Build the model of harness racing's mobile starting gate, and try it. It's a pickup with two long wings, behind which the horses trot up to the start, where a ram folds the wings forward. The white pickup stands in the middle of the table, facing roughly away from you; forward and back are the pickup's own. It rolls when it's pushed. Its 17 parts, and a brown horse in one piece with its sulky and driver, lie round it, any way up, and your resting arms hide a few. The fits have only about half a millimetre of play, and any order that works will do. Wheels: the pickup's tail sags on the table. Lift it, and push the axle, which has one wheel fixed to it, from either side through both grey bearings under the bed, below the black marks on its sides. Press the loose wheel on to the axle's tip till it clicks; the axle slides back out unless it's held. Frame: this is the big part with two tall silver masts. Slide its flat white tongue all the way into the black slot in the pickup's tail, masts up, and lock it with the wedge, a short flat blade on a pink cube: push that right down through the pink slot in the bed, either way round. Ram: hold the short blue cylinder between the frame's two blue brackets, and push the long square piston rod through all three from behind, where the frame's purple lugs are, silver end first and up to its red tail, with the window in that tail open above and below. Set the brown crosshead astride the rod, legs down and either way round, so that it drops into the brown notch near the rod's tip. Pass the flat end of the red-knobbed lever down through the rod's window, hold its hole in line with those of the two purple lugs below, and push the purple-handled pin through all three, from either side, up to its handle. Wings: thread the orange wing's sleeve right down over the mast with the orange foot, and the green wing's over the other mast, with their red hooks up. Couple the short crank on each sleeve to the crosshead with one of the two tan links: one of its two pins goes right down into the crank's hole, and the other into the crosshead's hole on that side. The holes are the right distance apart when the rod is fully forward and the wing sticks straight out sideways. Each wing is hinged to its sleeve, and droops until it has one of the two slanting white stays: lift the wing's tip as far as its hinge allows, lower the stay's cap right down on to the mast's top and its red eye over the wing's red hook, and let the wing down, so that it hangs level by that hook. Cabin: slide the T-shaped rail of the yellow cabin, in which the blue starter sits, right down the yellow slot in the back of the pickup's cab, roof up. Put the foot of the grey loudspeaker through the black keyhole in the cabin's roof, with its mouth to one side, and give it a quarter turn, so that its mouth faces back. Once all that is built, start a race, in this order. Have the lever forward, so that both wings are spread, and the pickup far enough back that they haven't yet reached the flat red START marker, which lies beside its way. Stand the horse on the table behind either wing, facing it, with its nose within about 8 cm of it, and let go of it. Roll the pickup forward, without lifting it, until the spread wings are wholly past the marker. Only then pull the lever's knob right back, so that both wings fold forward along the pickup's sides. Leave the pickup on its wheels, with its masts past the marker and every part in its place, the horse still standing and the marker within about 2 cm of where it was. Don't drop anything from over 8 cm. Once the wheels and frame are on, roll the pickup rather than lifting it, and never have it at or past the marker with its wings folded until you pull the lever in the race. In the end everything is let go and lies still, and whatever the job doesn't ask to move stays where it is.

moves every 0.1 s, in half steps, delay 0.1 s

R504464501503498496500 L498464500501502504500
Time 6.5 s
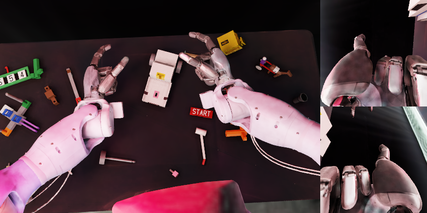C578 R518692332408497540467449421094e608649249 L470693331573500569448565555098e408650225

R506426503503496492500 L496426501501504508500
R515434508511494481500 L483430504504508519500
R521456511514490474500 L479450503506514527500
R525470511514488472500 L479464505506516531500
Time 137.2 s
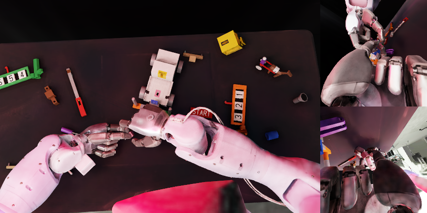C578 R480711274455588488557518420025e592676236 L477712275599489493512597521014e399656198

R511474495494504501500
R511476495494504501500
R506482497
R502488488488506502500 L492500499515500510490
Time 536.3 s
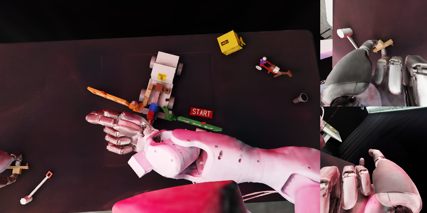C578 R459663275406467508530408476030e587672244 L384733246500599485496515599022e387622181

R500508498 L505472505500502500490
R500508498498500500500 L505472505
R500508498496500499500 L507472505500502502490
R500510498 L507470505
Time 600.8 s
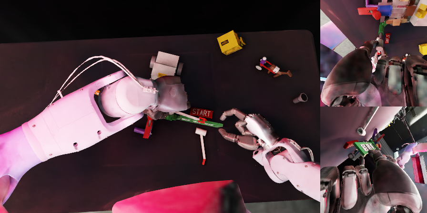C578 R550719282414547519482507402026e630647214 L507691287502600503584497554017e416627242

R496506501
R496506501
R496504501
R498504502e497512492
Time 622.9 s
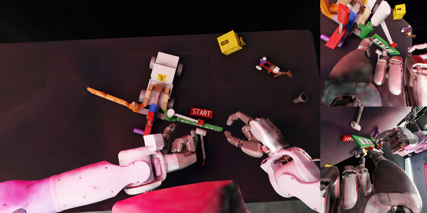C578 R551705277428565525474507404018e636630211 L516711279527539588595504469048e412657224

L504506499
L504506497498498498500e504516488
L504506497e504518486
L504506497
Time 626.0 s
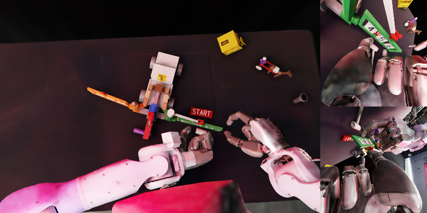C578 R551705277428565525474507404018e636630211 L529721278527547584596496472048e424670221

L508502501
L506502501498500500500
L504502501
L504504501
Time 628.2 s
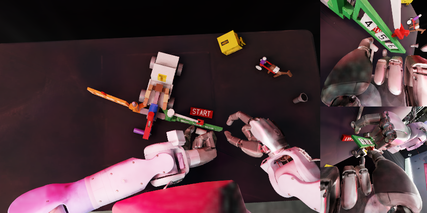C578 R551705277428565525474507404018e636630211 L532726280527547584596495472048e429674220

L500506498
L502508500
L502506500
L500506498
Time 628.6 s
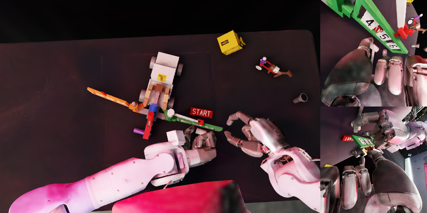C578 R551705277428565525474507404018e636630211 L532727280527547584596495472048e429674220

L500506498
L500508500
L500508500
L500506500
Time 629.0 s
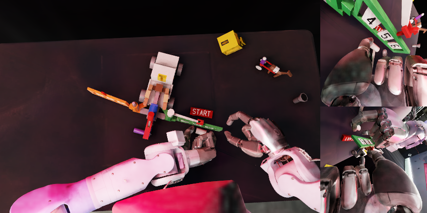C578 R551705277428565525474507404018e636630211 L532728280527547584596495472048e429674220

L500504500
L500506500498500500500
L500508498e505508491
L500508498e505508491
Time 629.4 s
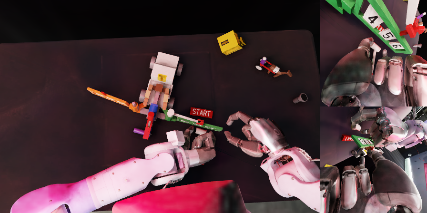C578 R551705277428565525474507404018e636630211 L532730280527548584596495472048e430674220

L500506500
L500506500
L500506500
L500508500
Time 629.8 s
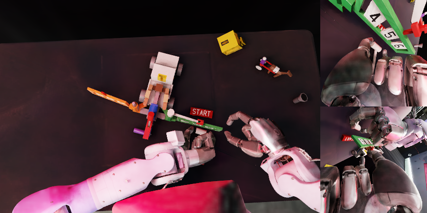C578 R551705277428565525474507404018e636630211 L532731280527548583596495472048e430675219

L502508500
L502506498
L500504498500498500491
L500502500500498500491
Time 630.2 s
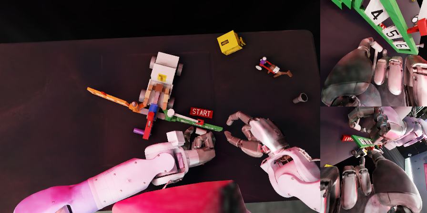C578 R551705277428565525474507404018e636630211 L532732280527548583596495472047e431676219

L500502500
L500504500
L500504500
L500504500
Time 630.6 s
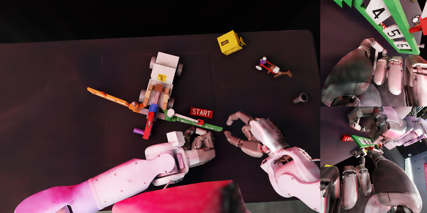C578 R551705277428565525474507404018e636630211 L532733280526548584596495473041e431676219

hold
L500504500
L500504500
L500504498
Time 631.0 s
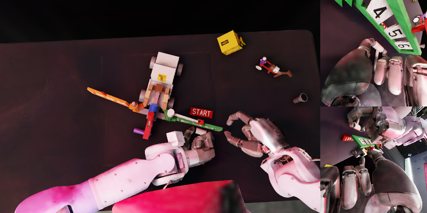C578 R551705277428565525474507404018e636630211 L532733280526548584596495473041e431676219

hold
hold
hold
hold
L500500500500500502460
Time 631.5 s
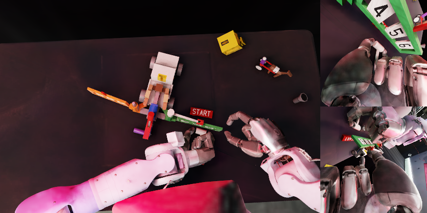C578 R551705277428565525474507404018e636630211 L532734279526548584596495473041e431676219

L500500500500500502460
L500500502500500500471
L500500502500500500471
L500500500500500500471
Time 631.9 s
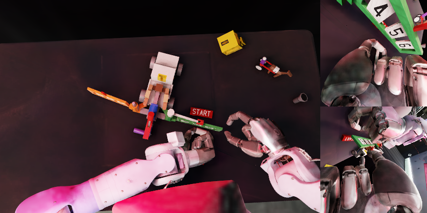C578 R551705277428565525474507404018e636630211 L532734279526548584596495473031e431676219

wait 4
R468478500497492506500 L488464498504502503490
R436456499495484509500 L476430497506504503490
R428450498495480507500 L450432497513506506490
R428450496495480505500 L434444495521508509490
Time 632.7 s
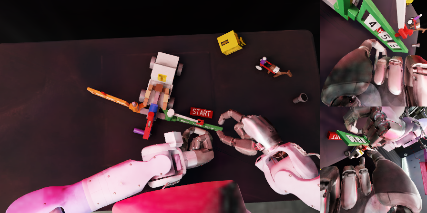C578 R542699277424562517481504402018e635632212 L529724279528545585595498470031e425673218

R428448494496478503507 L426452494523508509490
R426450494498476502507 L424452492523510509490
R426450494500476498506 L424452492523510509490
R426448492501474496500 L424452492523510509490
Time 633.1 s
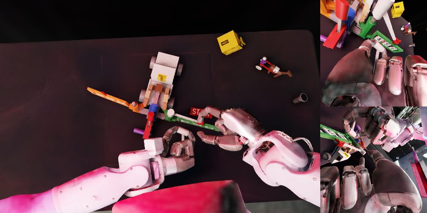C578 R527689276421562502498501400024e633638216 L513713278531532589593510464031e411664214

R450464493500482498505 L446466495517508506490
R474482497502490498500 L468482498509504505490
R482488498502494498500 L476486497508504503490
R482486500500494498500 L476484497508504503490
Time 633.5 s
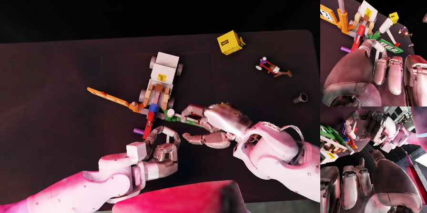C578 R518682275423563493510501401029e630643220 L503706277534524591590518461031e402656209

R482486498500492498500 L476484497508504503490
R482488498502492498500 L476484497510504503490
R486492498 L482488498506502503490
R492494501500498498500 L482490498506502503490
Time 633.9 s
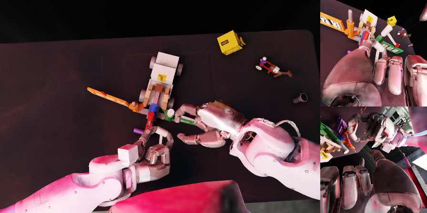C578 R514680275424564490515502401029e629645223 L499703276536519591589522460031e399652206

R494496499 L478486499508504503490
R492496499500496498500 L476484497510504503490
R492496499 L478484497510504503490
R492494499 L476484497508504503490
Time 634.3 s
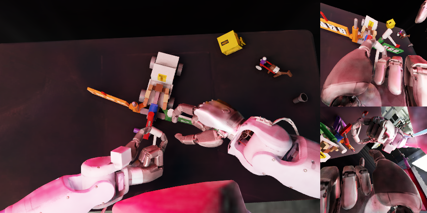C578 R512679274425565488517502402029e628646224 L494700276538515591587526459031e396648203

R492494499500498498500 L476484497508504503490
R494496499 L482488500508502503490
R496498499500496500500 L482488498508504503490
R494498499 L478486497510504503490
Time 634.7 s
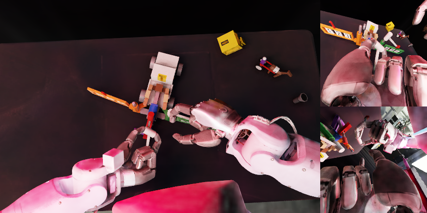C578 R511678274426566487519502402029e627647225 L490697275540510591586531459031e393644200

R492496499502496498500 L476486497510504503490
R492496499 L478484497510504503490
R492498501500496498500 L476484497509506505490
R492498499e496496514 L478486497509506505490
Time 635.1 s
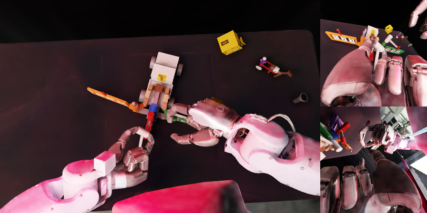C578 R509677274427567486522503402029e626648227 L485693275543505590583536458031e391639196

R484496498503494496500e491500519 L478486499510504503490
R476496499503490494500 L478486497510504503490
R474498497503488494500 L476488497512504504490
R474500497505488493500 L474490497514506504490
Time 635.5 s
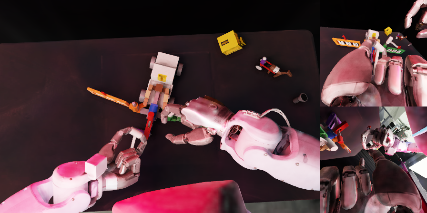C578 R506677274430569482527503404029e623649231 L481690274546500589581542458031e389635193

R474502499505490493500 L474494497513506506490
R474502499505490493500 L474496497513506506490
R474504499505488491500 L472500496515506506490
R474504499505488491500 L472502496517508506490
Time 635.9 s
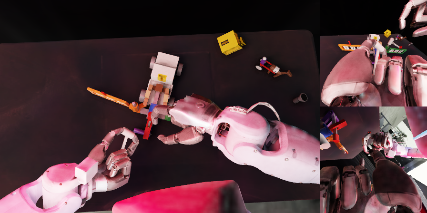C578 R500677274436574480535505407029e618652236 L475688274550492586577549459031e388631189

R474506499505488491500 L474504495519508507490
R474506499508486489500 L474506495519508509490
R474504501508486487500 L474508495521510509490
R474504501508486487500 L474506495525512509490
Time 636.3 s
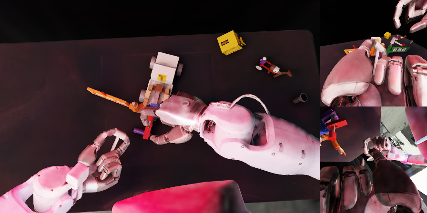C578 R495678274444580477545506411029e612653243 L470689273556483581571559463031e388629187

R474508501508488487500 L478506495527512510490
R476510501508488487500e469488534 L482506496529512512490
R478512501508488489500e472488529 L489504494531514512490
R480514499507490491500 L495504495531516512490
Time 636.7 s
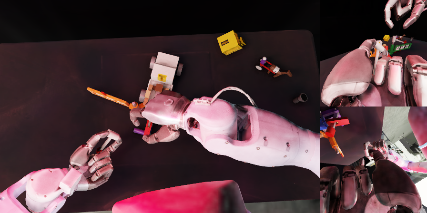C578 R489680274455586477554506416029e605653249 L466690272565472570563572471031e388629187

R482518496505494493500 L503504496531514512490
R484520496503496496500 L508504497531514510490
R487522494 L512504498531514510490
R489522494502498498500 L516504498529514512490
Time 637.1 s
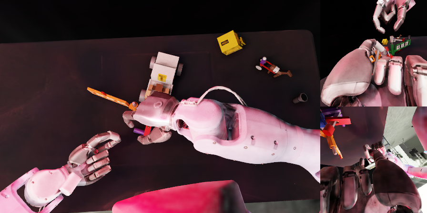C578 R486683274459589478558507418029e600653252 L467690271575463554553583483031e388631189

R494514497 L512504500515508506490
R498504498 L512502500515506506490
L516504500521508509490
L516504500517508506490
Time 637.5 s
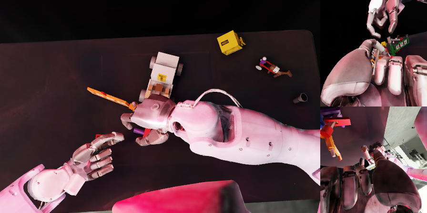C578 R485686273460589479558507419029e599654252 L470690271581461543547588493031e389634191

L516504500516508504490
L514504500516506504490
L514502500513506506490
L512502500509506505490
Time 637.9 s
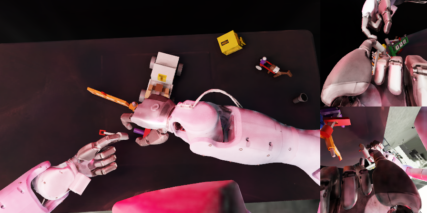C578 R485686273460589479558507419029e599654252 L473691271585459534543590501031e390637193

L510502501510504503490
L510502501510504503490
L510502499508504503490
L508502499508504503490
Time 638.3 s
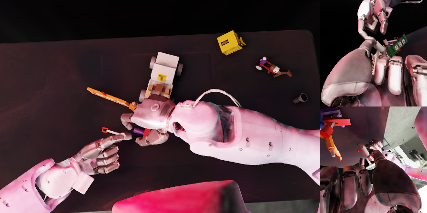C578 R485686273460589479558507419029e599654252 L475691271587460528540591506031e391639194

L506502499508502503490
L506502501506502501490
L506502501
L506500499504502503490
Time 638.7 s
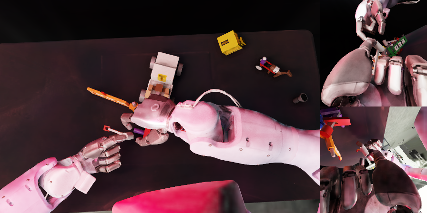C578 R485686273460589479558507419029e599654252 L477692271588460525539591510031e391640195

L506502499506502503490
L506502501506504503490
L508502501506504503490
L508502499506502503490
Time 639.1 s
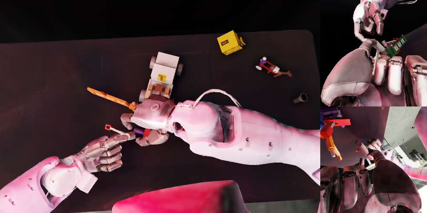C578 R485686273460589479558507419029e599654252 L478692271589460522538592512031e391641196

L506502499506502503490
L506502501506504503490
L506502501506502501490
L504500501
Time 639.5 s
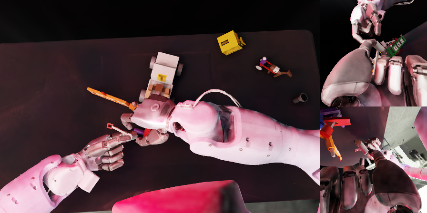C578 R485686273460589479558507419029e599654252 L479692271590461518536592515031e392642197

hold
hold
hold
R496506499500502500500
R494510497500504500500
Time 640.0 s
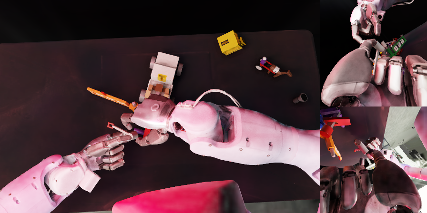C578 R485686273460589479558507419029e599654252 L480692271590461518537592516031e392642197

R494510497500506498500
R496510497
R496508497500502500500
R496508497500504500500
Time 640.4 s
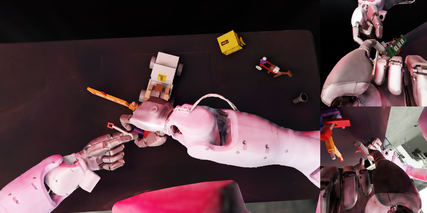C578 R484688272460590480555507417029e598656252 L480692271590461518537592516031e392642197

R496508497
R496506497
R496504499500502500500
R496506499500504498500
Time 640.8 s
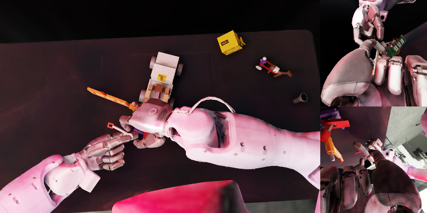C578 R483689272460590481554507416029e598657252 L480692271590461518537592516031e392642197

R496506497
R496506497500502500500
R498506498
R498506498502502500500
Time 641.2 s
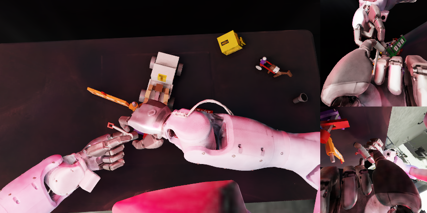C578 R482691272460590482552506415029e597657252 L480692271590461518537592516031e392642197

R498504500
R496506497500502500500
R496506497500504498500
R498504500
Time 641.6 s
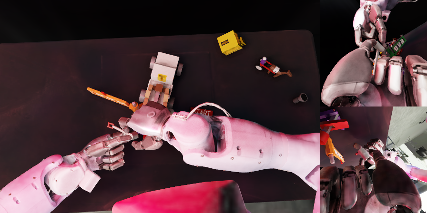C578 R482692271460590484551507414029e597658251 L480692271590461518537592516031e392642197

R498502500500500500469e497510494
R500502500500500500469e499510494
R500500500500500500486
R500500500500500500486
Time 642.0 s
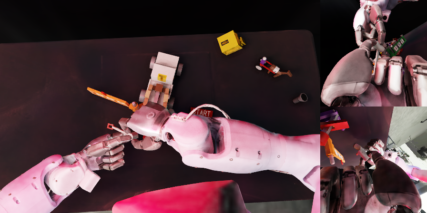C578 R482692271460590484550507414016e596660250 L480692271590461518537592516031e392642197

R500500500500500500486
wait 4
L500500500500500500515
L500500500500500500515
L500500500500500500515
hold
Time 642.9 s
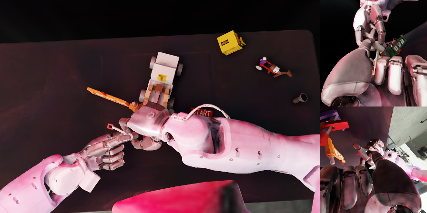C578 R482692271460590484550507414016e596660250 L480692271590461518537592516040e392642197

hold
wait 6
L490504497
L480508495
L474510499502502502500
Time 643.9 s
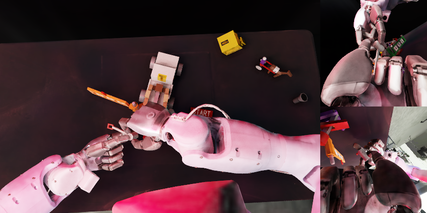C578 R482692271460590484550507414016e596660250 L479693271590461518537592516041e392642197

L474510501503502504500
L475504503505504507500
L475498507509506507500
L478492515513508510500
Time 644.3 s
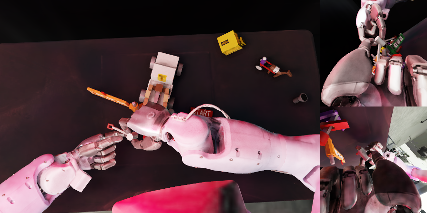C578 R482692271460590484550507414016e596660250 L473694271592463514534592518041e391641196

L483488520514510514500
R503502496e499512494 L488490517509504509500
R503504494e497512492 L487488520511504508494
R501506490 L484486526515508512494
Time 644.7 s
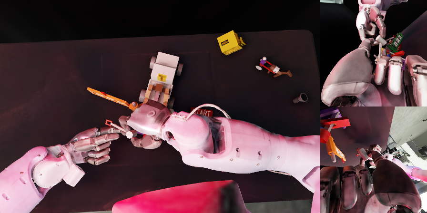C578 R481691273459590486549509413016e596661250 L471692272595469505529593523041e391639197

R501506490 L484480532516506514500
R502508488496496497490 L486484526511502510500
R502508486494496497490 L484484528513502510500
R504510484494496497490 L481480534518504513500
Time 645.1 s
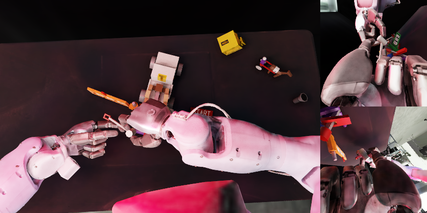C578 R481691273458590487548510413017e596661250 L470691274597478494523593528037e391639199

R504510482495496495490 L481476540518504513500
R505512480495494495490 L483480534513498508500
R503514478495494495490e497514492 L485476534515500506493
R500500500500500500485 L500500500500500500500
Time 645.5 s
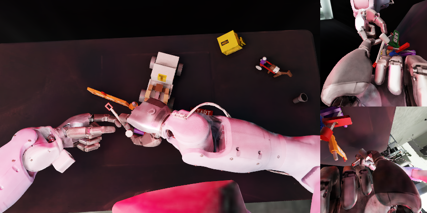C578 R481691274459590487548509413017e596661250 L468689278598487487517592535035e391638200

R500500500500500500485 L500500500500500500504
R501502496500500500485 L497498504504504503508
R501502496 L497494508
hold
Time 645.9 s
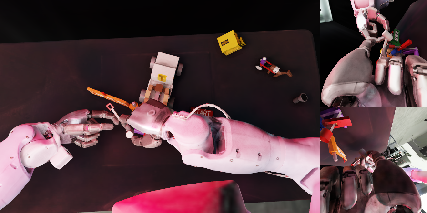C578 R482691273459590487548509413017e595662249 L468688279598488486516592536034e391638201

hold
hold
L490500499500498500491
L480500497500498500491
